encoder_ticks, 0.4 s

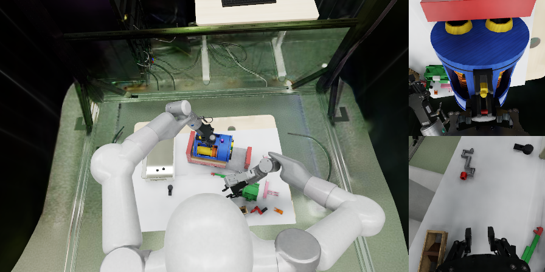R joints 50 57 -85 -95 25 -4 55, 281 -92 93, -24 66 -71, 94 34 0, 25. L joints -92 8 115 -50 126 -10 64, 505 -37 213, -12 -48 -87, 97 -24 0, 34. Camera 30 4 1229, 43 -1 -90, -6 -100 -2
2612,2691,1079,970,2328,2006,2675,25,1001,2140,3358,1481,3480,1937,2771,34

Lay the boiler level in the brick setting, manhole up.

2612,2691,1079,970,2328,2006,2675,26,1016,2131,3364,1492,3485,1940,2761,0
